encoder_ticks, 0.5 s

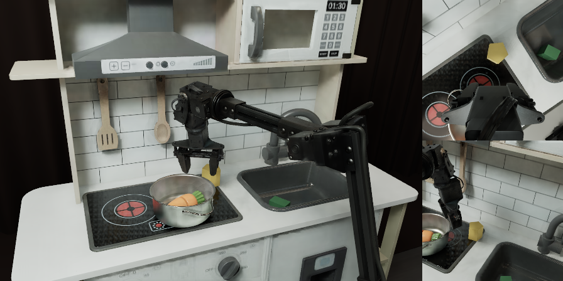R joints 18 18 -19 -12 86 55, 376 86 134, 15 -18 -97, -60 -80 5, 44. Camera -212 340 457, 84 -39 -39, -41 -91 3
2253,2257,1831,1906,3023,2674,44

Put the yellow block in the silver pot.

2180,2260,1827,1921,2926,2451,44
